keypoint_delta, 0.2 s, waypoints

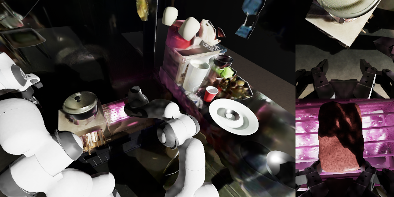R -116 926 783, -14 95 26, 93 3 38, 72. L -623 604 509, 0 100 0, 84 0 -55, 64. Camera 1114, 2 71 71, 100 -3 0

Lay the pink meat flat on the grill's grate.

R488501489539499527464492500 L500500500496500502504500498
